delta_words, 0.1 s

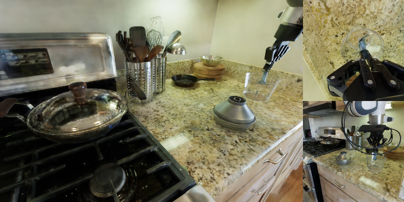R 501 167 635, -9 98 16, -88 0 -47, 12. Camera 317, 0 46 89, 100 1 0

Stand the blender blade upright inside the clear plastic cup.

R down 19 away 8 tipaway 1 ccw 1 close 12
